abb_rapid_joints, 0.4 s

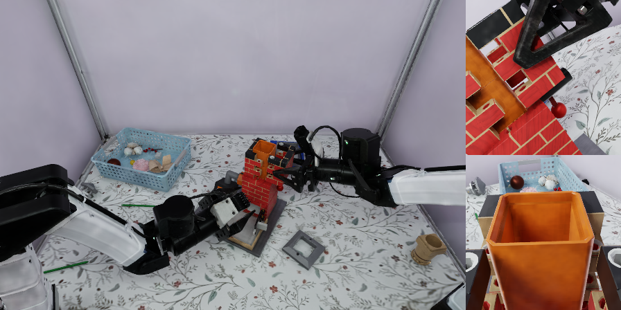R joints 29 89 46 25 -31 -8, 339 -105 208, 45 85 -26, 88 -47 -1, 74. L joints -63 102 36 61 -12 30, 244 3 176, 63 -77 -7, -68 -51 -53, 61. Camera -184 17 678, 77 1 -64, 1 -100 -1
T_ROB_R: MoveAbsJ [29.3,89.0,46.1,24.8,-31.5,-8.5], vmax, fine, tool0;
T_ROB_R: g_MoveTo 74.0;
T_ROB_L: MoveAbsJ [-62.7,101.7,35.8,61.4,-11.8,30.5], vmax, fine, tool0;
T_ROB_L: g_MoveTo 61.5;

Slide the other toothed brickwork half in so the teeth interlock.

T_ROB_R: MoveAbsJ [29.3,89.2,46.0,23.8,-31.6,-9.5], vmax, fine, tool0;
T_ROB_R: g_MoveTo 61.2;
T_ROB_L: g_MoveTo 62.3;
